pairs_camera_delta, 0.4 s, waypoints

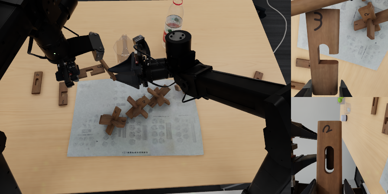R -84 -62 611, -99 9 7, 10 42 90, 28. L -192 -62 604, 9 44 89, 33 83 -44, 28. Camera 704, 3 -47 -88

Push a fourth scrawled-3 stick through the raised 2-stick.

R: position x=-3 y=+3 z=+0 rotation rx=+1.0 ry=-0.2 rz=+0.2 grip=-28 | L: position x=-2 y=+1 z=+0 rotation rx=-0.3 ry=-0.4 rz=-0.1 grip=-28
